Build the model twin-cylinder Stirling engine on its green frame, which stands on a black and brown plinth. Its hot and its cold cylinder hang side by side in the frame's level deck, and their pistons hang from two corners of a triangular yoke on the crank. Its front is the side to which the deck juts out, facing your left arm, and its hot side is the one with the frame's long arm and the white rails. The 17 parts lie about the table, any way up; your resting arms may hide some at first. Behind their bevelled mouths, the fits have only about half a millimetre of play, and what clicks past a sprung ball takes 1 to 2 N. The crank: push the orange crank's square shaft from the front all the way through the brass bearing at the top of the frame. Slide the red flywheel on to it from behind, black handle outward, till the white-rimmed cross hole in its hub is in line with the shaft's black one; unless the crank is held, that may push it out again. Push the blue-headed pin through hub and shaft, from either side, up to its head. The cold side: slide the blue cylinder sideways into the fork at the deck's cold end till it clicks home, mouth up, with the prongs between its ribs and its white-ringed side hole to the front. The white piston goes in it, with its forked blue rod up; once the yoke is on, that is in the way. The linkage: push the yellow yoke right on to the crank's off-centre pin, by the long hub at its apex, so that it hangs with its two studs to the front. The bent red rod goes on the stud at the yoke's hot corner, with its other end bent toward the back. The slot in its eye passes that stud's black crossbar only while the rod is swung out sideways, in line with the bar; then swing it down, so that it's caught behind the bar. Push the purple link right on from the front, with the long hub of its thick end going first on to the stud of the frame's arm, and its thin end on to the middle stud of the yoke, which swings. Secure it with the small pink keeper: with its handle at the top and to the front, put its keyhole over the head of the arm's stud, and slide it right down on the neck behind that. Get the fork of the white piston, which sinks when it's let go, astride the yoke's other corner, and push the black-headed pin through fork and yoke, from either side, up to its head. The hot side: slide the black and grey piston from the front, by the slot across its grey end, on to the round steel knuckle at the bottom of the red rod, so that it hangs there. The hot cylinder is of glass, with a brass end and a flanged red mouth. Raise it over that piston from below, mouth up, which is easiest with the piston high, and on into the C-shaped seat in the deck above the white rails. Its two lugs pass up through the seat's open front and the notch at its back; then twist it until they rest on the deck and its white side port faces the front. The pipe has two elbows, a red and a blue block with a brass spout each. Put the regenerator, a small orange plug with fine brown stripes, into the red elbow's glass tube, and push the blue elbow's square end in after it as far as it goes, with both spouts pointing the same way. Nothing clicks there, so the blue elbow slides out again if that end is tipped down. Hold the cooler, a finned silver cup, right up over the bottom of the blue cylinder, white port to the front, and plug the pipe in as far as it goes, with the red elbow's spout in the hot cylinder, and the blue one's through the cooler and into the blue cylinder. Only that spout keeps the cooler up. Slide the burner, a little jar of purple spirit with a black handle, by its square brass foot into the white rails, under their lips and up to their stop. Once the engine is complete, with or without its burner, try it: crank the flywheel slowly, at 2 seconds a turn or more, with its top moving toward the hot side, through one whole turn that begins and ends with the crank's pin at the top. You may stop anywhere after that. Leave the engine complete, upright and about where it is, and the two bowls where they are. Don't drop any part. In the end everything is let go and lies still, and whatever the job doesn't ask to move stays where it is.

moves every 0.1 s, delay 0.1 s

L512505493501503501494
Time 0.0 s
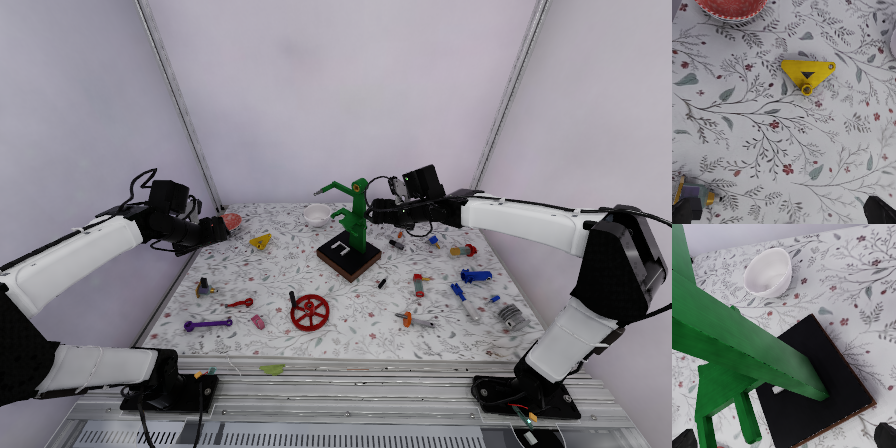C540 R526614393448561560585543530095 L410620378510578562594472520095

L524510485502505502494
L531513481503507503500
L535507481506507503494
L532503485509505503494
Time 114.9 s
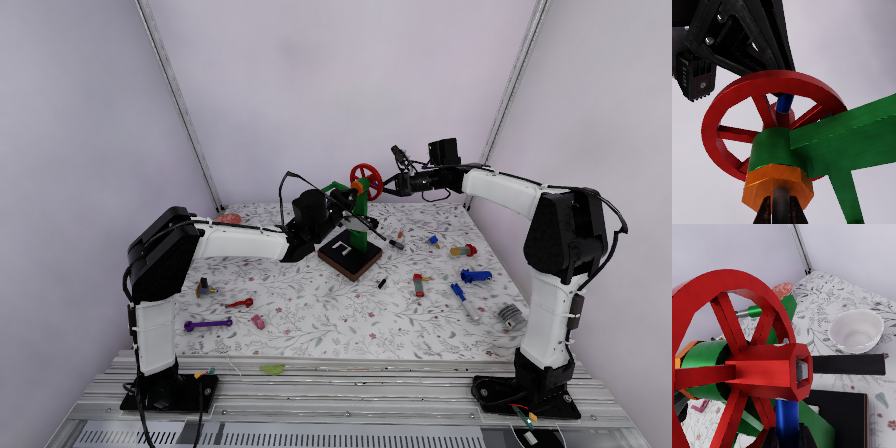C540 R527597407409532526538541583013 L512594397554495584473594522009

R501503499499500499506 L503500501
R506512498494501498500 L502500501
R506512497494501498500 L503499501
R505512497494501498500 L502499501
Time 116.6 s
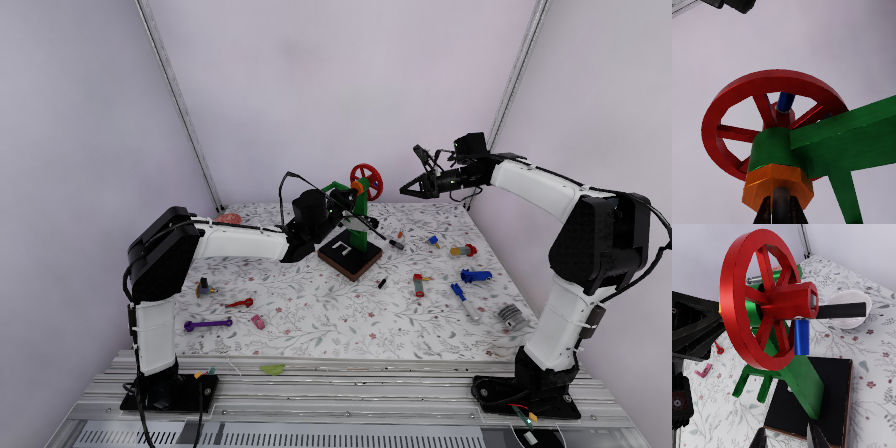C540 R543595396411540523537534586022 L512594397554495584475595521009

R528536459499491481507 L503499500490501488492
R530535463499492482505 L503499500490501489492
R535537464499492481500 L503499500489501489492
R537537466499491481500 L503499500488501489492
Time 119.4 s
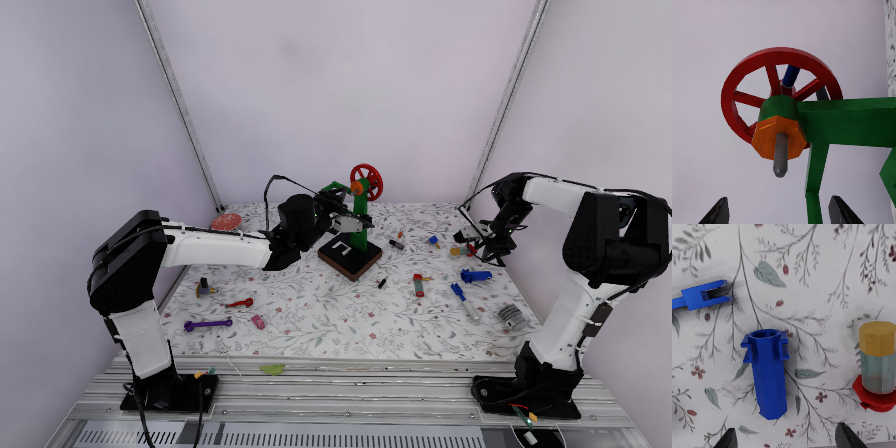C540 R610644378489599506502495600053 L506593389553499585503600500055

R513519486493496491500 L501503496
R512518486493496491500 L499505500
R511518486493496492500 L500507501
R508516485493497494500 L500505501
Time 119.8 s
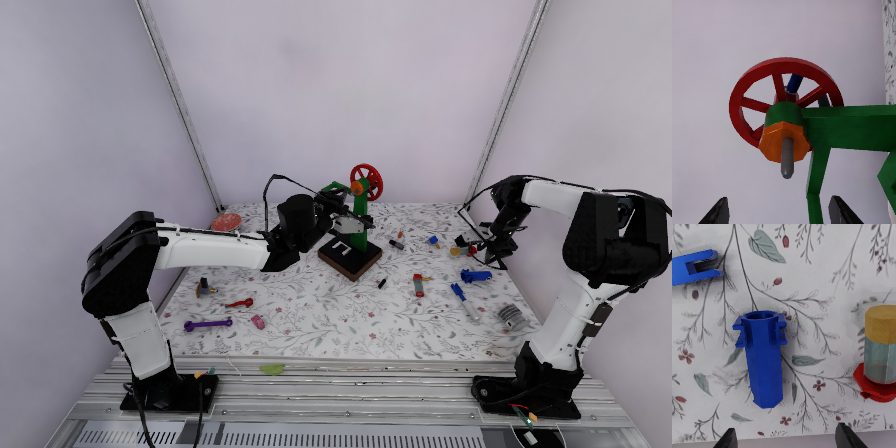C540 R614647378497600506499494600053 L506593387554500584503600498055

R506515485493498496500 L500502501
R504513485493498497500
R503512485493498498500
R502512484492499499500
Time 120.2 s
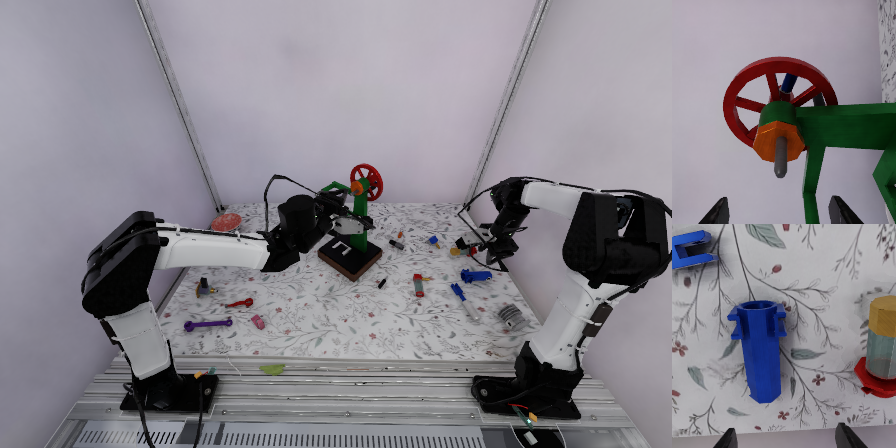C540 R615648378500600507498493600053 L506593387554501584502600498055

R502512483492499499500
R501510485493499499500
R500507488494499499500
R500503492496499500500
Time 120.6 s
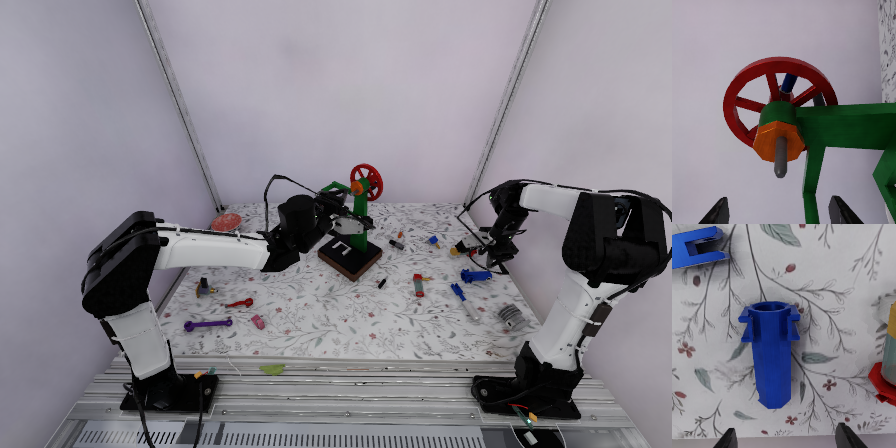C540 R616650376500600504497497600053 L506593387554501584502600498055

R500501495
R500500497
hold
hold
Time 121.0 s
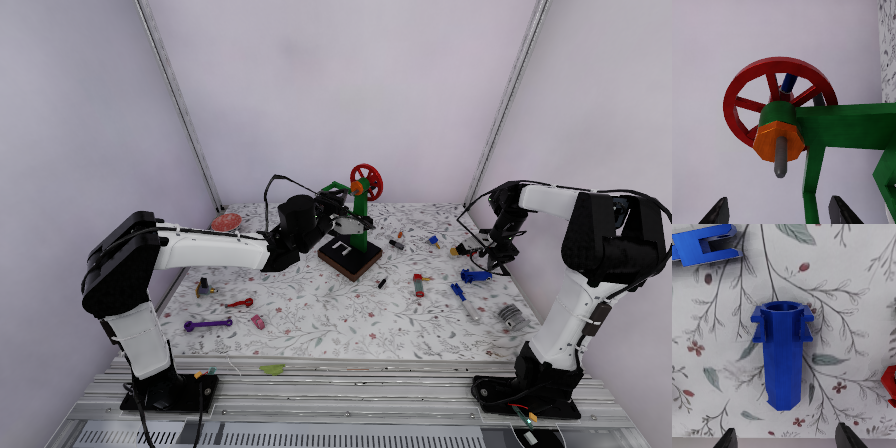C540 R616650375501600501496499600053 L506593387554501584502600498055

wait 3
R500513501
R500525501500500499500
R499533500
R500526504
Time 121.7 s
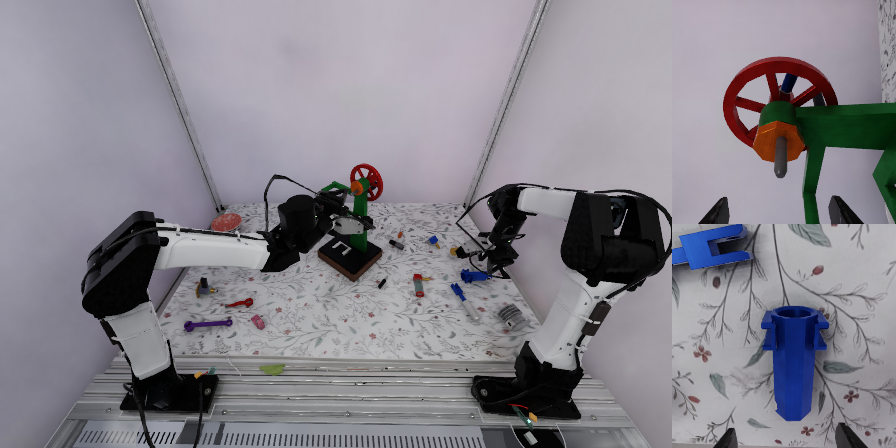C540 R615654372500600497496503600053 L506593387554501584502600498055

R501520509504501498500
R502515511505501498500
R501516509504501498500
R500516508503501499500
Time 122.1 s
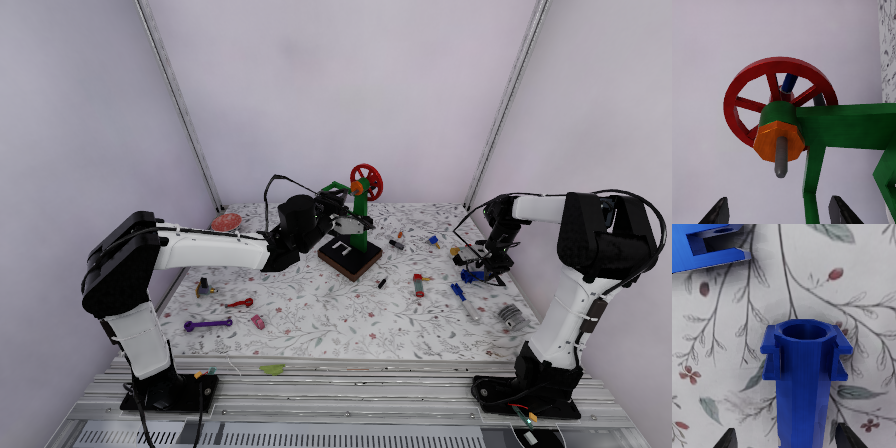C540 R616661372501600497496503600053 L506593387554501584502600498055

R500511507503501499500
R500508507504501499500
R500508507504501499500
R499509506503500499500
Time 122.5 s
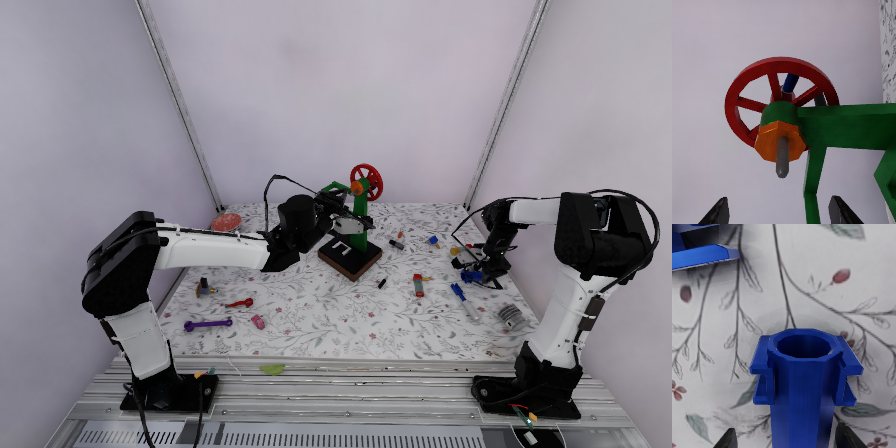C540 R616664373501600497496503600053 L506593387554500584502600498055

R499510506
R499510506
R499508505
R500504505
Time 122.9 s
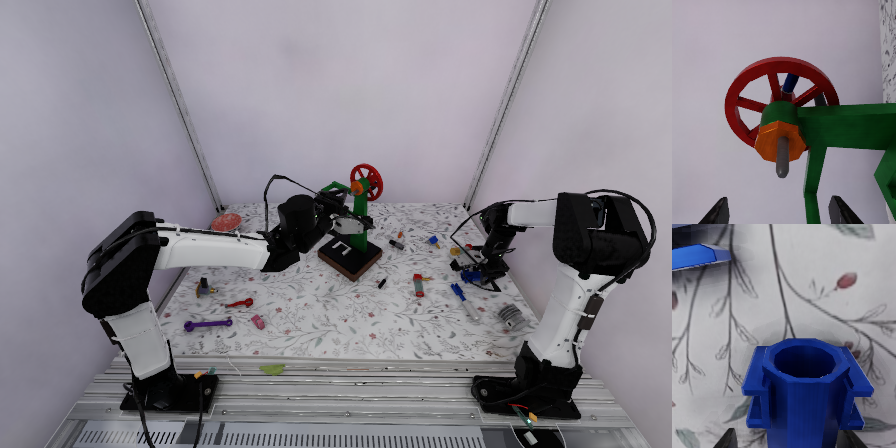C540 R615667373501600497495503600053 L506593387554500584502600498055

R500502505
R500501505
R500501504
R500501504
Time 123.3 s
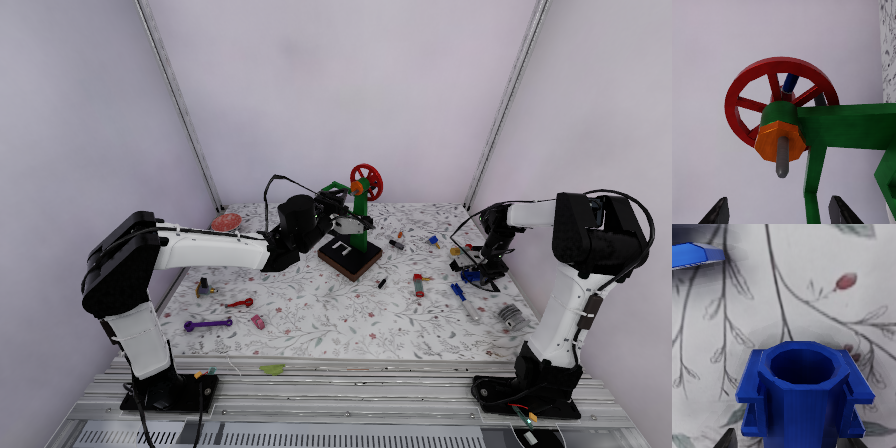C540 R616667373501600498495502600053 L506593387554500584502600498055

R499501503
R499501502
hold
hold
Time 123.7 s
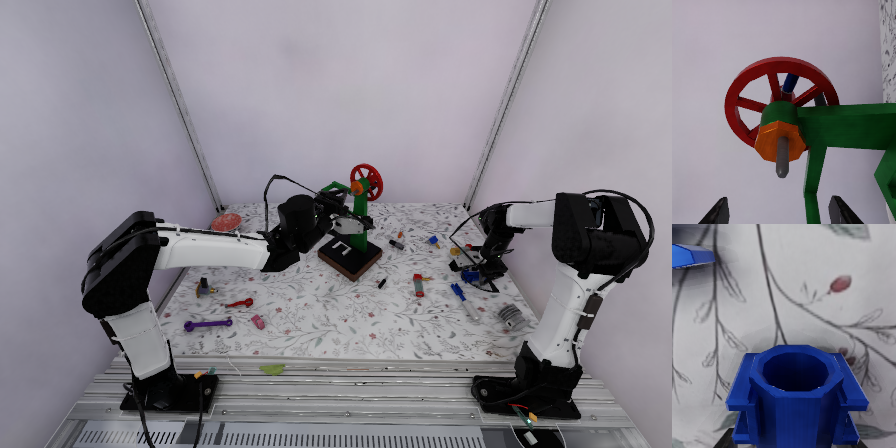C540 R615668374502600499495501600053 L506593387554500584502600498055

hold
R501499500500501500460
R500499500500501500460
R500499500500501500461
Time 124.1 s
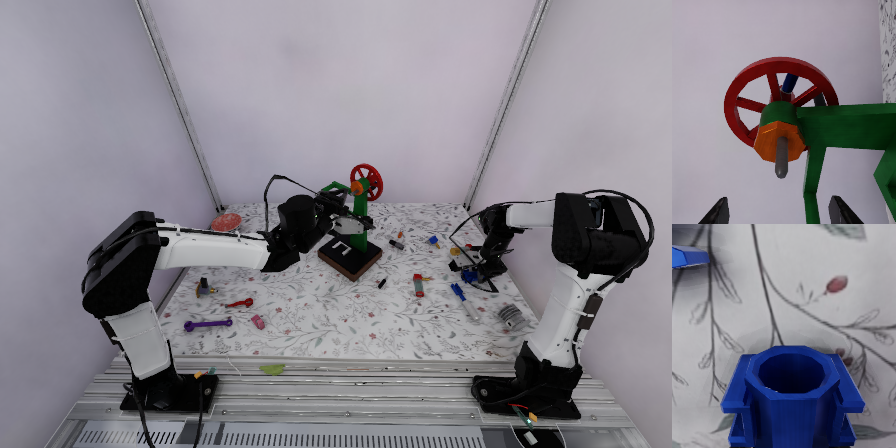C540 R615668374502600500495501600034 L506593387554500584502600498055

R500499500500500500470
R500499500500500500470
R500499499500500500470
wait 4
R500491500
R500483500
R486479504503502506490
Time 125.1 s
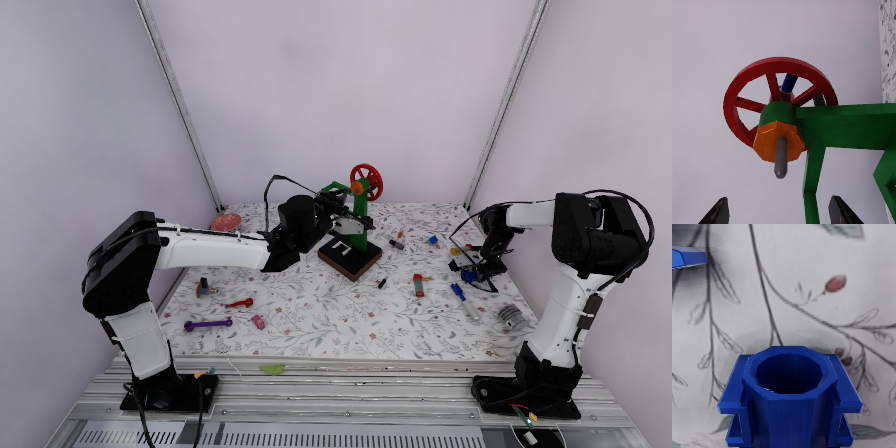C540 R615668374502600499496501600030 L506593387554500584502600498055

R472475509505504511490
R472475513507504511490
R463475517509506515490
R458476519511507518490
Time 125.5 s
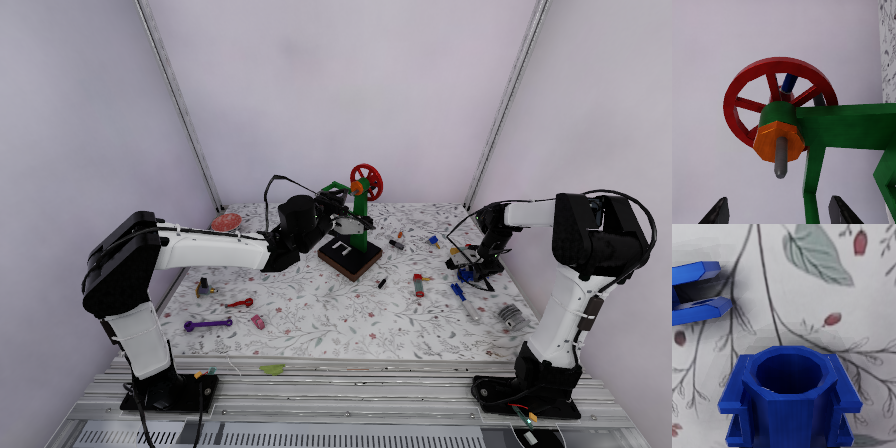C540 R610666373497600499498501600030 L506593387554500584502600498055

R461477518510507517490
R455476518511507520490
R453476517512508522490
R459480515511507520490
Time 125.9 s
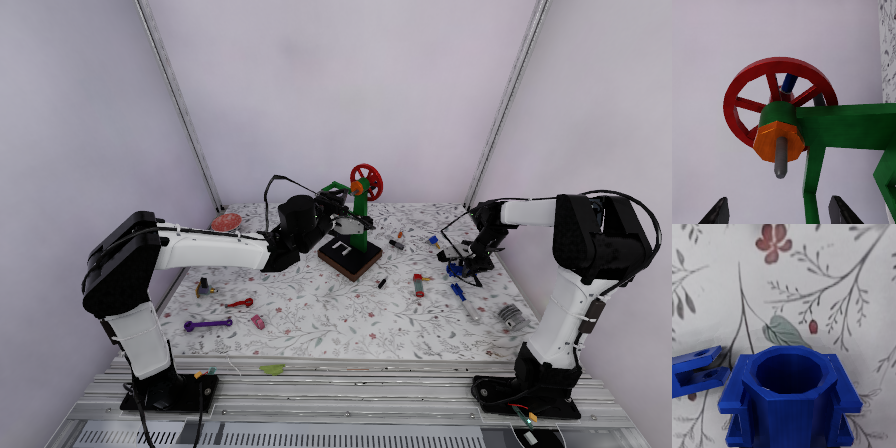C540 R600663376484599505505496600030 L506593387554500584502600498055

R455478513511508521490
R452476515512508523490
R458477514511507520490
R455474515512507522490
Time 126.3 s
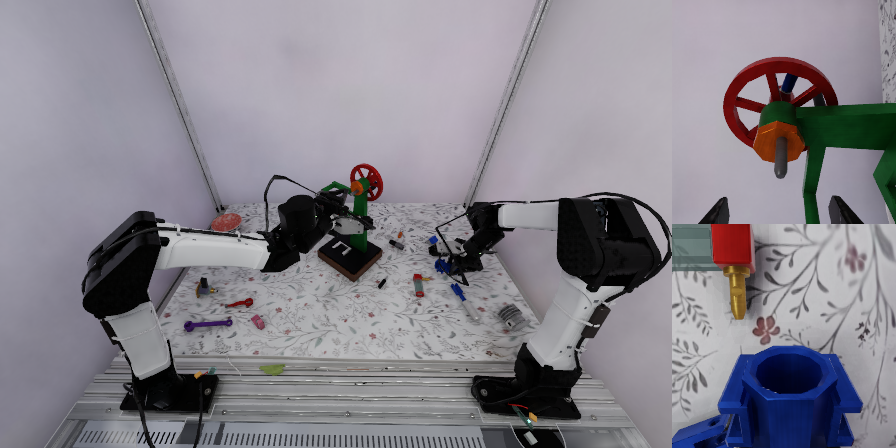C540 R588660376470595511513492599030 L506593387554500584502600498055

R454471516513508524490
R460474515512507521490
R456470515513507523490
R453466517515507525490
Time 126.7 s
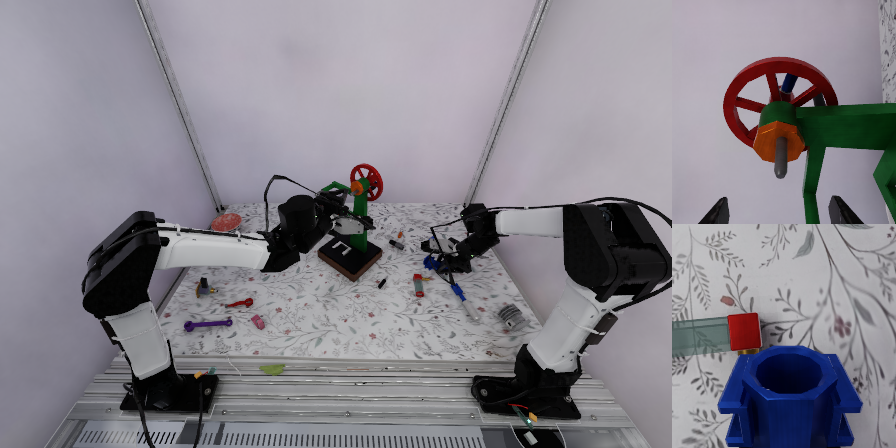C540 R577657376458589519522489597030 L506593387554500584502600498055

R460469515513506522490
R457465515514506524490
R455462517515507526490
R462466515514505522490
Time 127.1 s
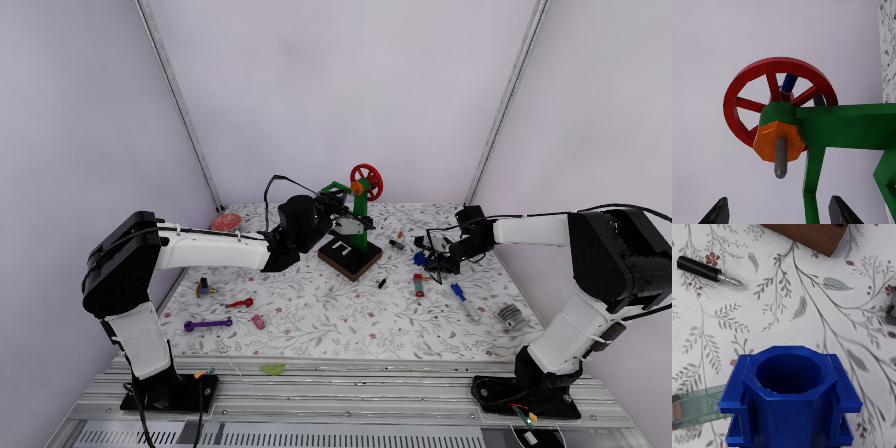C540 R567654377447580528531488594030 L506593387554500584502600498055

R457461515515505524490
R455456518517506526490
R463460516516505522490
R460457514516504524490
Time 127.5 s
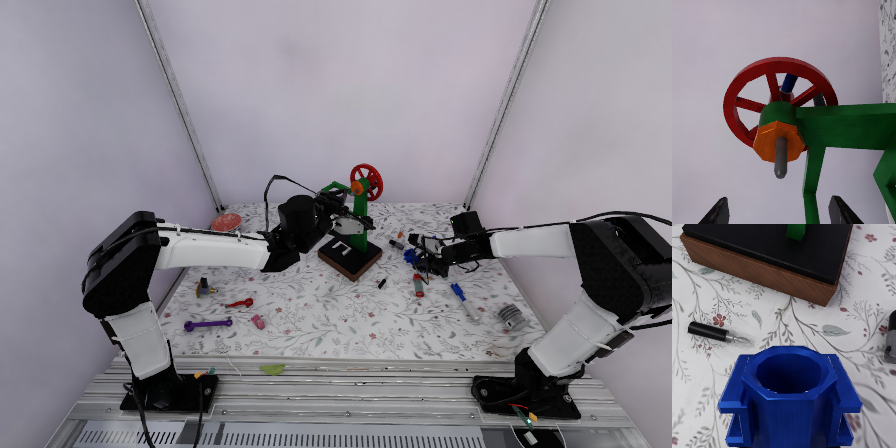C540 R557652376438569536540488591030 L506593387554500584502600498055

R459453517518506526490
R455451515519507528490
R452448513520508529490
R453445517521509529490
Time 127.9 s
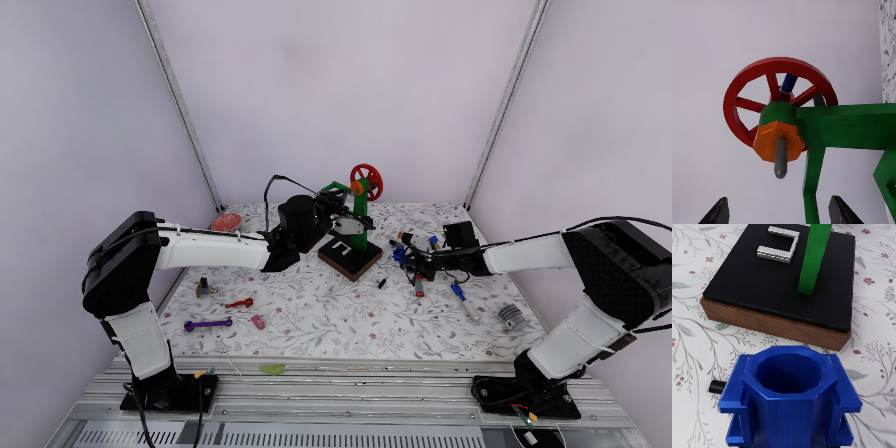C540 R546649375430556544547491588030 L506593387554500584502600498055

R457444520522511530490
R461449520520512529490
R467453518518512528490
R473452517518511526490
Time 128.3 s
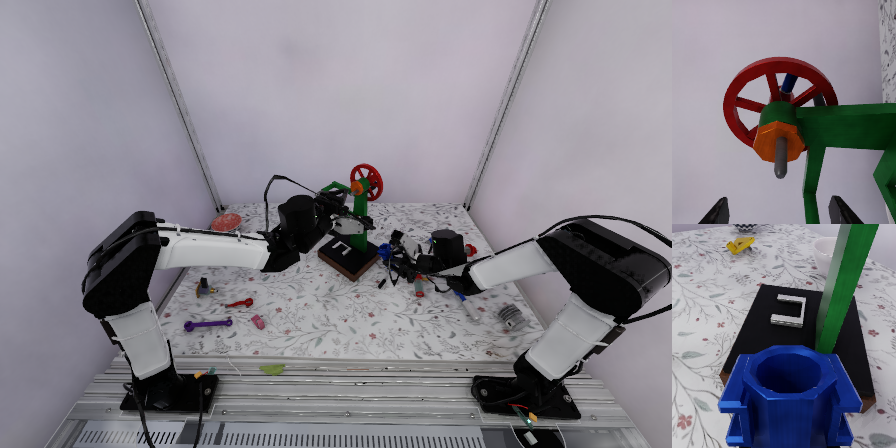C540 R532643376424537553555494583030 L506593387554500584502600498055

R483453516517509521490
R487455514516507519490
R489458512515506517490
R488463510514505516490
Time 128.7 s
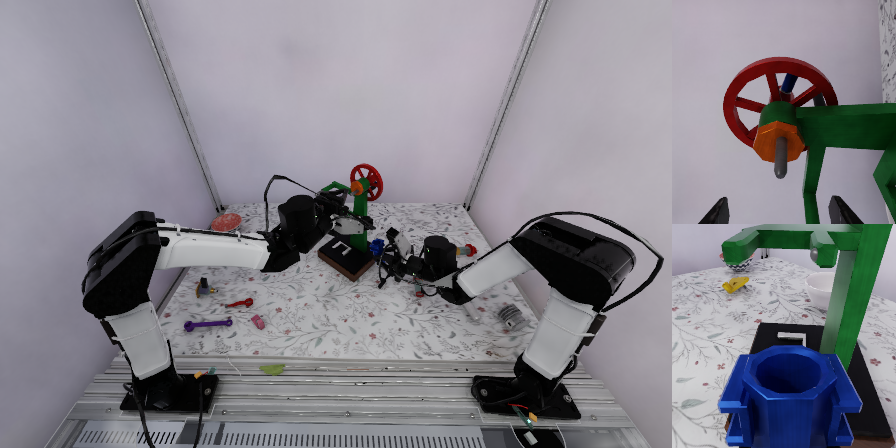C540 R526639378424524560562497579030 L506593387554500584502600498055

R487467508513505514490
R488465508513504514490
R489463508514505514490
R490462509514504515490
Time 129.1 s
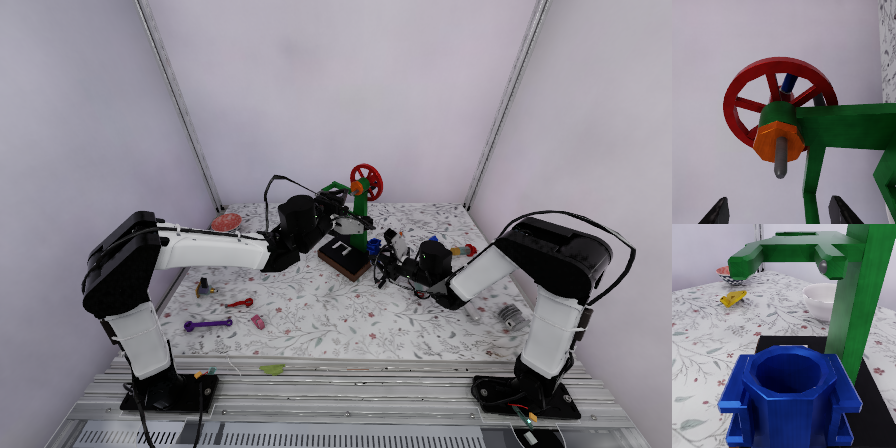C540 R522639378425518563564499577030 L506593387554500584502600498055

R491462509513504514490
R493462509513503512490
R495461509513502511490
R495462509512502510490
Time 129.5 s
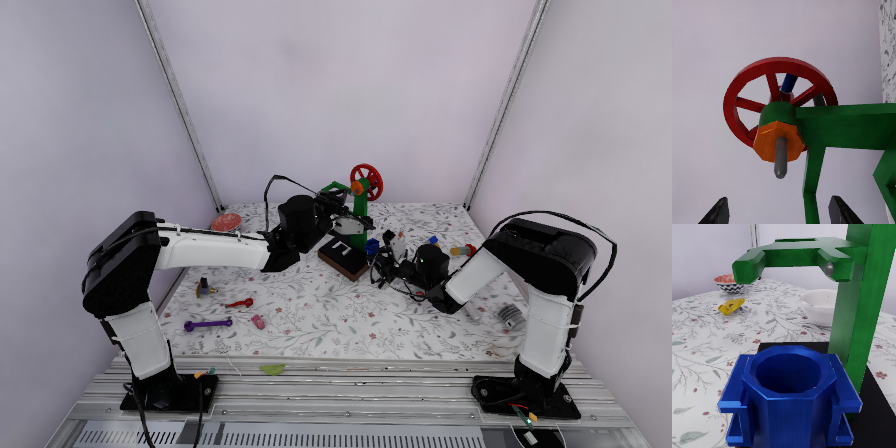C540 R521639378426514566566500575030 L506593387554500584502600498055

R496464509512501510490
R495465508511501509490
R495467507511501508490
R497472505509501507490
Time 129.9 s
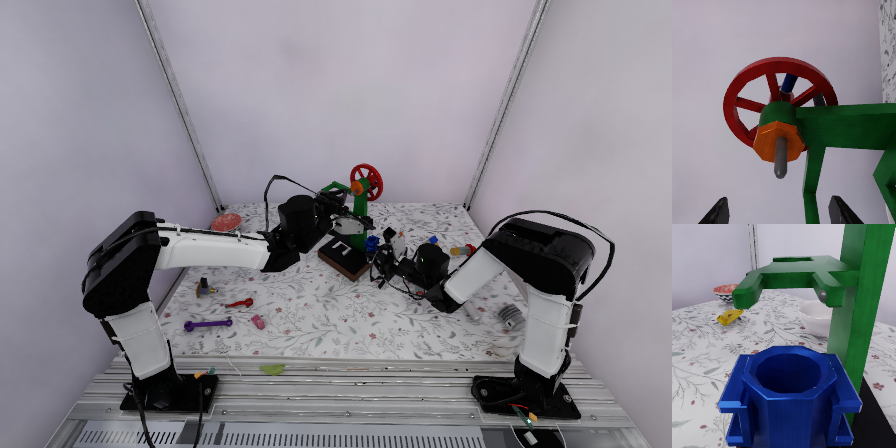C540 R520635380426509567567500574030 L506593387554500584502600498055

R499480502507500505490
R500488500504500503490
R500494500
hold
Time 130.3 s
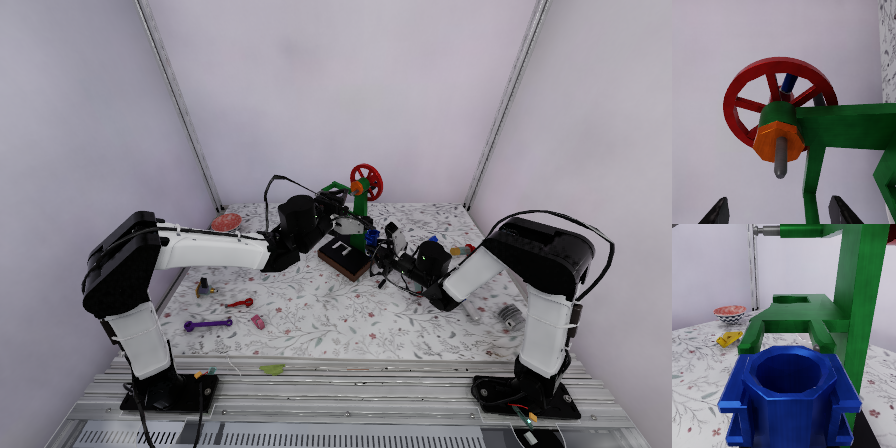C540 R520629381426501568568498574030 L506593387554500584502600498055

hold
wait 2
R498501502
R496501504
R495501504
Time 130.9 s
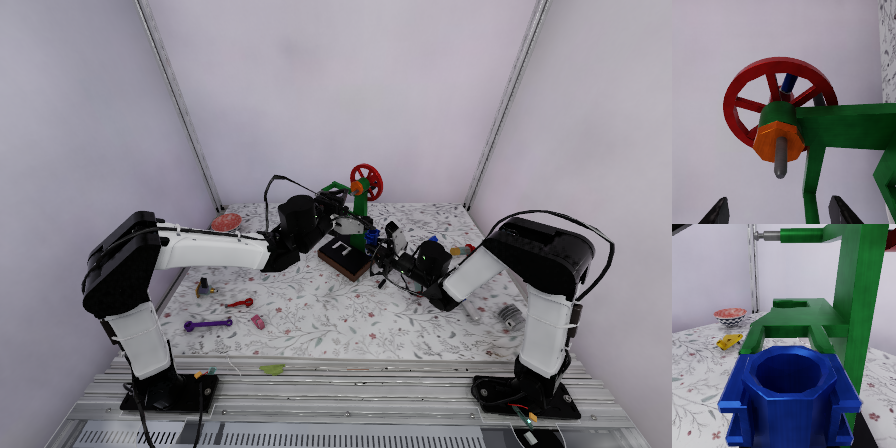C540 R519628381426500568568498574030 L506593387554500584502600498055

R495505505499500499490
R494509505
R495510504
R496509502
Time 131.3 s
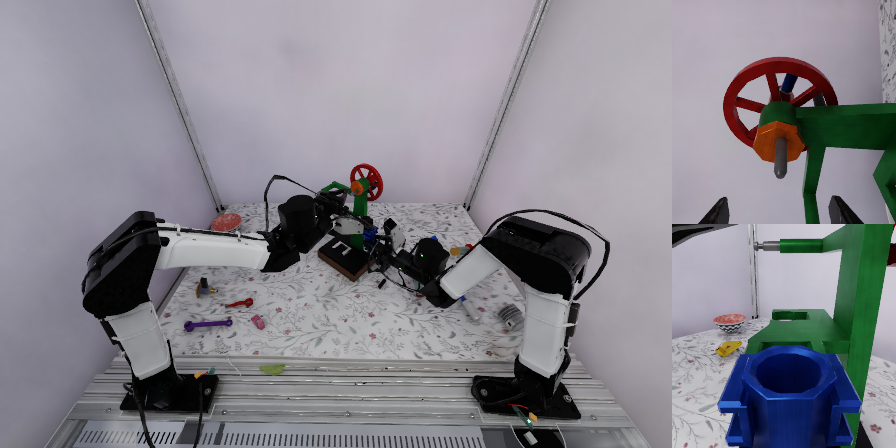C540 R518627383426498567567498574030 L506593387554500584502600498055

R498508501
R499509500498501498490
R499509501498501498490
R499509500498501498490
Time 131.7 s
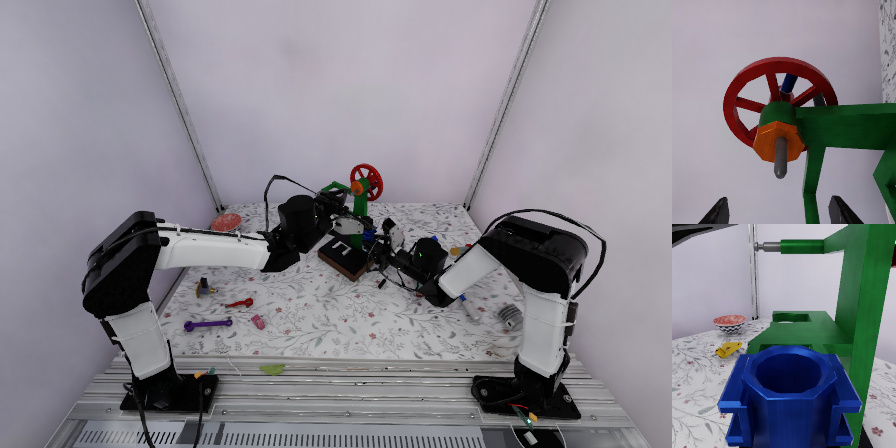C540 R517627383426498568568498574030 L506593387554500584502600498055

R500508500
R500505500
R500504500
R500504500
